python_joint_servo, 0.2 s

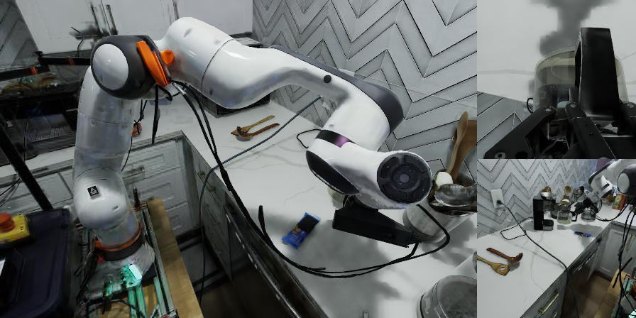R joints 4 22 -50 -104 68 106 -114, 604 -282 133, 53 47 -71, -66 75 0, 29. Camera 121 -558 579, 36 73 -58, 89 -45 -2
arm.servo_j([0.077, 0.380, -0.873, -1.810, 1.182, 1.851, -1.987])
arm.gripper.move(0.029)

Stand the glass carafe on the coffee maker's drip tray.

arm.servo_j([0.082, 0.379, -0.871, -1.811, 1.183, 1.858, -1.986])
arm.gripper.move(0.000)
